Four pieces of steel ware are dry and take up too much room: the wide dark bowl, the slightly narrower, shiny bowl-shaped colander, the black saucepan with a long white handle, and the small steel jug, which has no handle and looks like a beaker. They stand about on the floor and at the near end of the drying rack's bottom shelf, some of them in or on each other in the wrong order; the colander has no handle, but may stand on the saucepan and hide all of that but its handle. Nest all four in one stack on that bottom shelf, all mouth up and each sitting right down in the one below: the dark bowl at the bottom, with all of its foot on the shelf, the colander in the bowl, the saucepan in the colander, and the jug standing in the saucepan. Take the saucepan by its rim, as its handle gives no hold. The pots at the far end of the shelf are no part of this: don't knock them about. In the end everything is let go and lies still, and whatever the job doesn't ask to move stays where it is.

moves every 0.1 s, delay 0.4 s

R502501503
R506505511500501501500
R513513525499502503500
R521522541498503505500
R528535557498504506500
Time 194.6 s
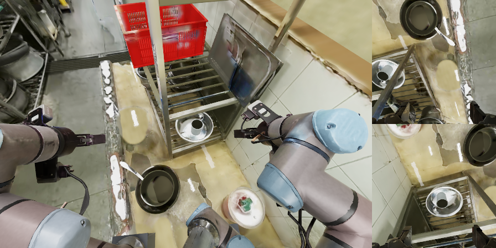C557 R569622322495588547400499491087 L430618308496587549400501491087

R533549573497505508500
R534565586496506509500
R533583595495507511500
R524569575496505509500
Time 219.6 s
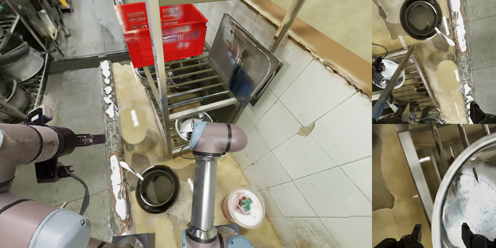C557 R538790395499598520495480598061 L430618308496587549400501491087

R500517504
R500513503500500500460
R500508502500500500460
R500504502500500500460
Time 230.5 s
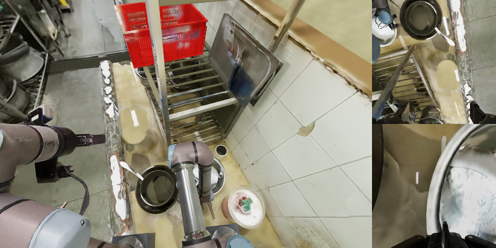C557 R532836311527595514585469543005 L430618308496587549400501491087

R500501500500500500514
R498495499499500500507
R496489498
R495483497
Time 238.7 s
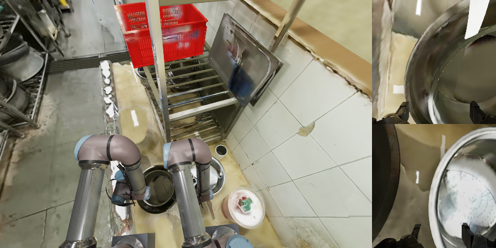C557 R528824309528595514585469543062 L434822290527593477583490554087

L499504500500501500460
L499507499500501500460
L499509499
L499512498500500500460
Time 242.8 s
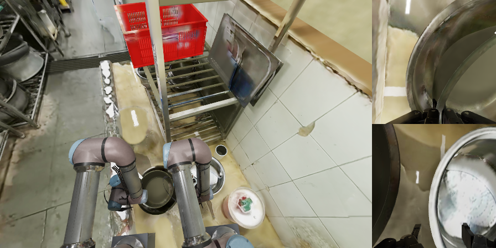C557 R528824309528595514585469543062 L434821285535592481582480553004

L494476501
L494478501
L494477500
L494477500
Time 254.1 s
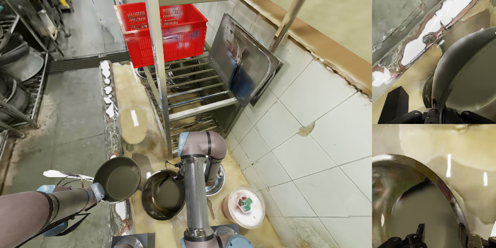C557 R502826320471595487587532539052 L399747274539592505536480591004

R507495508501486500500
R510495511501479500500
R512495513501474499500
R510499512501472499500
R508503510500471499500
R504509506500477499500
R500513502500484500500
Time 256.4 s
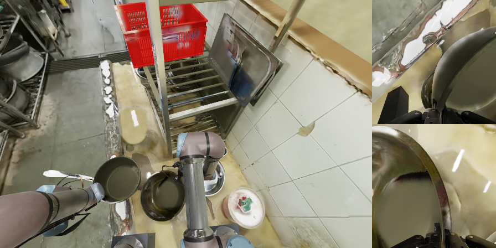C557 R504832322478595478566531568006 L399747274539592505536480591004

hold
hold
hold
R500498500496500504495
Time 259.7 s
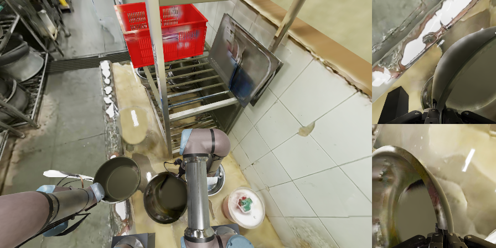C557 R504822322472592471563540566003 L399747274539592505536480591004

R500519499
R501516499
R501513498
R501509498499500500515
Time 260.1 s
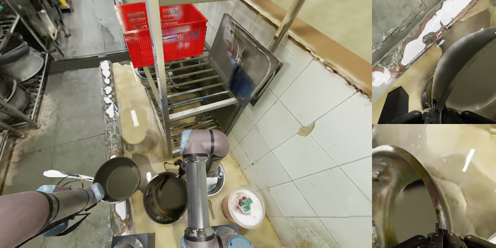C557 R504826322472592471563540566003 L399747274539592505536480591004

R501507498499500500515
R501505498500500500515
R501503498500500500515
R500503498500500500506
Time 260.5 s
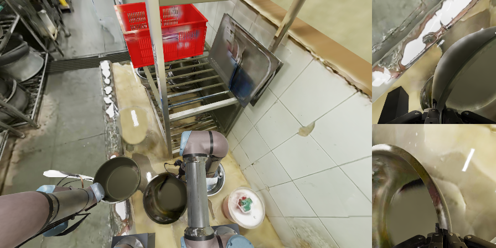C557 R504830322472592471563540566003 L399747274539592505536480591004

R500502498
R500502498
R501502498
R501502498
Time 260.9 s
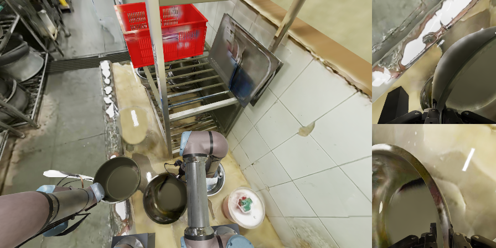C557 R504831322472592471564540566018 L399747274539592505536480591004

R501502498
R501502498
R501502498
R499507496
R497512495
R496514495
R496511497500500500482
R497507498500500500482
R498504499500500500482
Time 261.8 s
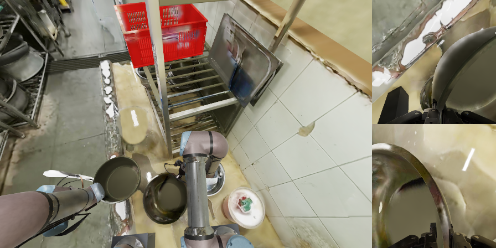C557 R504832322472591471564540566018 L399747274539592505536480591004

R499502500
R499501500500500500493
hold
hold
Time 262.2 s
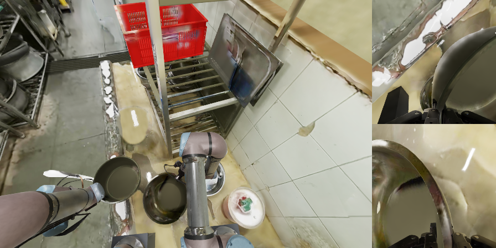C557 R503834321472591471563540566006 L399747274539592505536480591004

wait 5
R499494499499500501496
R499488499
R499482499498500502496
R500479500498500502496
R500476502498500502496
R500476501498500502496
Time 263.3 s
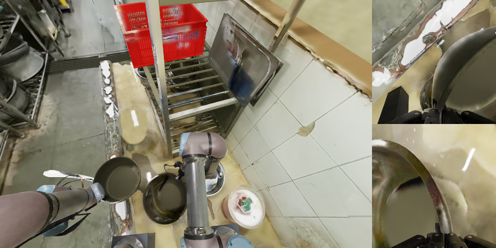C557 R503835321472591471563541566004 L399747274539592505536480591004

R500474501498500502495
R499475501498500502495
R499480501
R499486501
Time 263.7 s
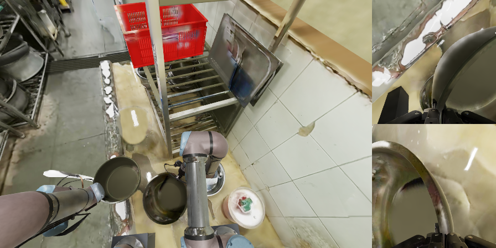C557 R503830320470590469563543565005 L399747274539592505536480591004

R500491501
R500495501
R500496501
R500497501
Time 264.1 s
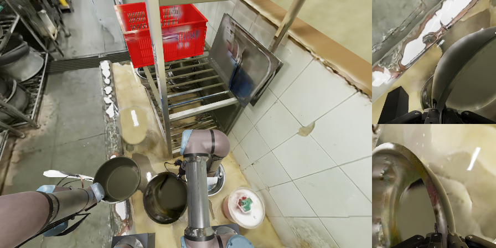C557 R503825320469590468562545564006 L399747274539592505536480591004

R500497501
R499498502
R499498502
R499498502
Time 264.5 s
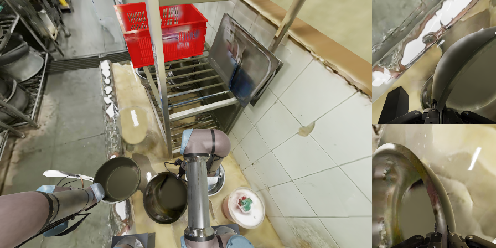C557 R503824320469589467562545564006 L399747274539592505536480591004

R499498501
R499499501
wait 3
R499493500
R498488499
R498485498
R498481497
R497479497
R497477496
R497476496
R497476496
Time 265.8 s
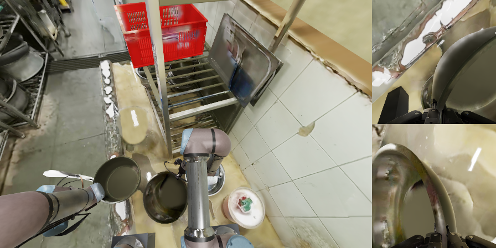C557 R503821321469589468562545564007 L399747274539592505536480591004

R497476496
R498482497
R498487498
R499493498
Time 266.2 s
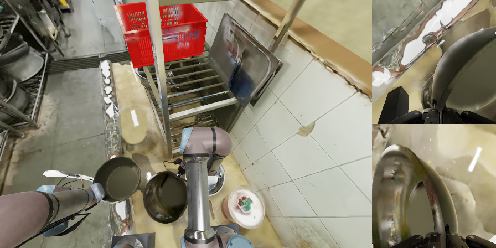C557 R502816320469589468562545564007 L399747274539592505536480591004

R499496499
R500498499
hold
hold
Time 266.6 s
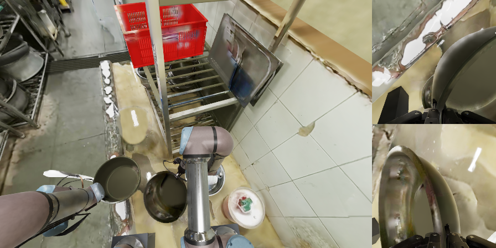C557 R501811319469589468562545564008 L399747274539592505536480591004

hold
R499506501
R497511502
R495517503
R494521503
R494523503
R494524504
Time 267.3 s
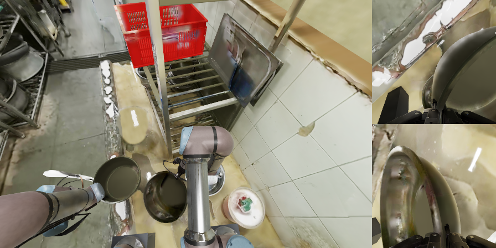C557 R501811319469589468562545564008 L399747274539592505536480591004

R493524504
R493524504
R493524504
R493525504
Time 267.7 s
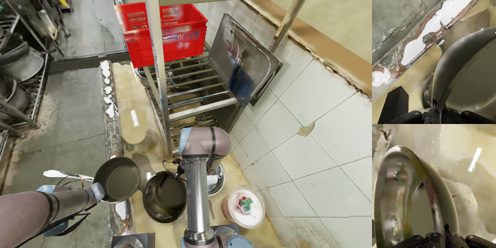C557 R500815320469589468562545564007 L399747274539592505536480591004

R494525503
R494524503
R494524503
R494524503
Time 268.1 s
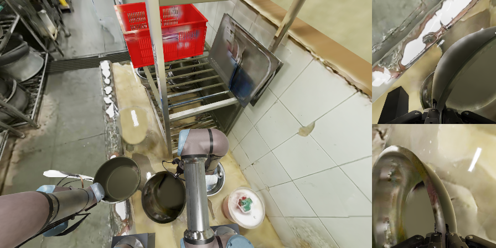C557 R498821321469589468562545564006 L399747274539592505536480591004

R494523503
R494521503
R495519502
R496514501500500500519
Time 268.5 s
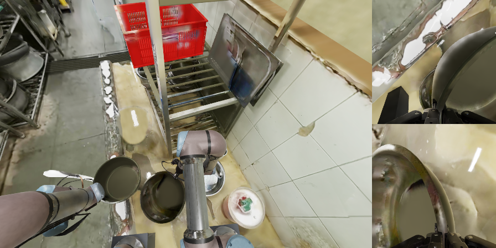C557 R497827322469589468562545564005 L399747274539592505536480591004

R498510500500500500520
R499506500500500500520
R499504499500500500520
R500503499500500500510
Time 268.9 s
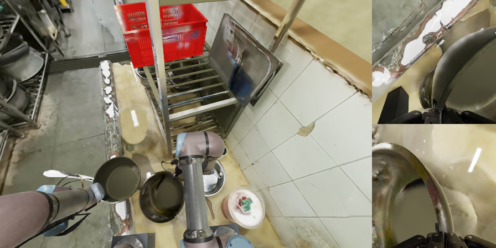C557 R495831323469589468562545564004 L399747274539592505536480591004

R500502499
R500502499
R500502499
R500502499
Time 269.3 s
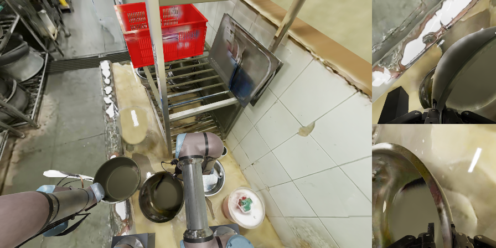C557 R495832324469589468562545564024 L399747274539592505536480591004

R500502499
R500502499
hold
R498506497
R496511496
R495514495
R494516494
R494518494
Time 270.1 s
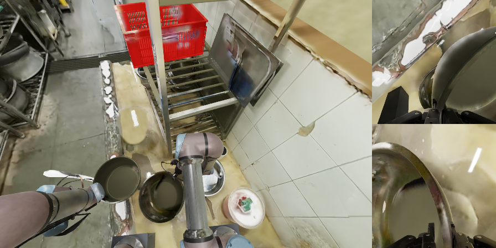C557 R495833323468589468562545564023 L399747274539592505536480591004

R495514495500500500476
R497509497500500500476
R498505498500500500476
R499502499
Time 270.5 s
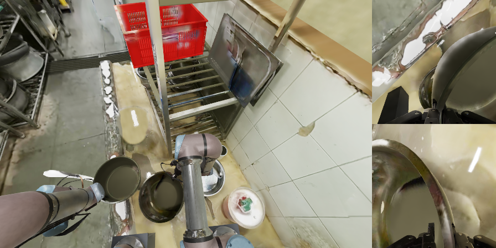C557 R494837322469589468562545564023 L399747274539592505536480591004

R499500500500500500488
R500500500500500500495
R500500500500500500495
R500499500500500500495
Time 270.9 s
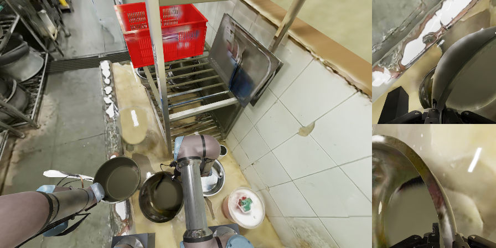C557 R493839321469589468562545564008 L399747274539592505536480591004

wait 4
R500493500
R500487500
R500482500
R500479502
R500477501
R500476501
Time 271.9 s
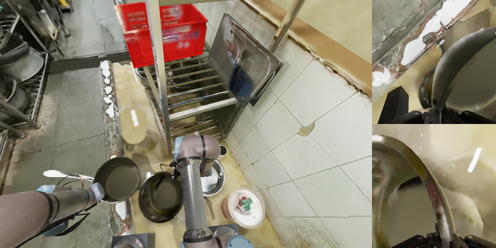C557 R493839321469589468562545564005 L399747274539592505536480591004

R500474501
R500473501
R500477501
R500477501
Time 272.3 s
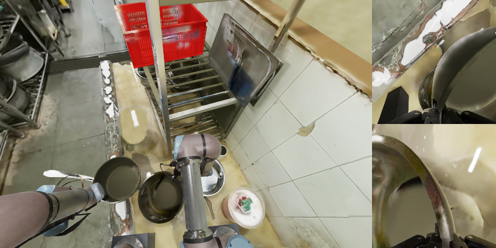C557 R493834321469589468562545564005 L399747274539592505536480591004

R500477501
R500476501
R500474501
R500478501
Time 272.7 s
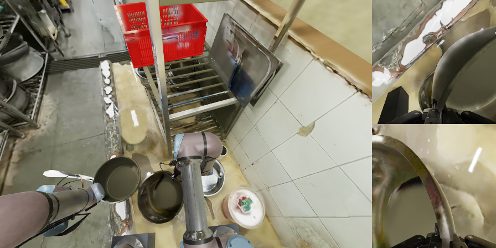C557 R493829321469589468562545564005 L399747274539592505536480591004

R500484501
R500489501
R500493501
R500495501
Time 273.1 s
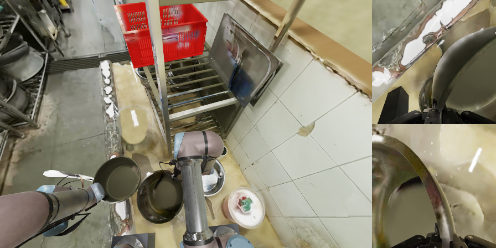C557 R493824321469589468562545564005 L399747274539592505536480591004

R500497501
R500497501
R500498501
R500498501
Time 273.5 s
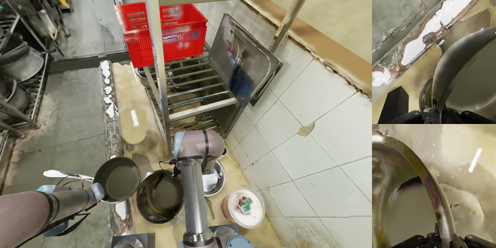C557 R493822321469589468562545564005 L399747274539592505536480591004

R500498501
hold
hold
hold
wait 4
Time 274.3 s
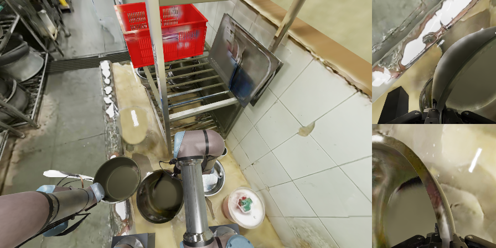C557 R493821321469589468562545564005 L399747274539592505536480591004

R504498502499502500495
R518488509499507500495
R539474518498514499495
R564457526497523498495
R589441529496531497495
R612428526494539497495
R592442518495532497495
R603435510495536497495
